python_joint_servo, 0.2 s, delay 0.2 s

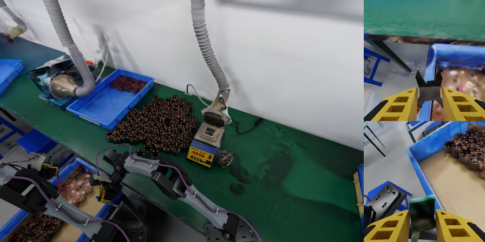R joints 60 149 124 -44 -63 -42, 151 318 74, -68 60 -42, 73 58 -36, 25. L joints 64 138 115 -60 46 86, 318 617 66, 68 -24 -69, -39 -92 -6, 24. Camera -116 -43 855, 67 -2 -74, -5 -100 -2
right.servo_j([1.040, 2.595, 2.172, -0.763, -1.101, -0.736])
right.gripper.move(0.025)
left.servo_j([1.121, 2.407, 2.002, -1.046, 0.800, 1.495])
left.gripper.move(0.024)

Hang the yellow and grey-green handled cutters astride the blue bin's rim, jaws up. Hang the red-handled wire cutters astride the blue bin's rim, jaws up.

right.servo_j([1.040, 2.595, 2.180, -0.750, -1.112, -0.746])
right.gripper.move(0.000)
left.servo_j([1.124, 2.402, 2.000, -1.052, 0.795, 1.493])
left.gripper.move(0.000)
